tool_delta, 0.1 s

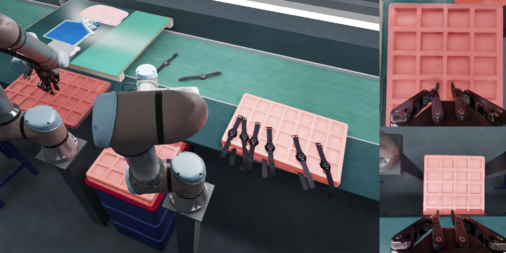R -158 949 797, -1 100 0, -92 -1 39, 35. L -708 998 1089, 0 100 0, -35 0 -94, 35. Camera 1028, 0 76 65, 100 0 0

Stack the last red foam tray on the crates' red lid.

R498494499500500500501 L500500500500500500465
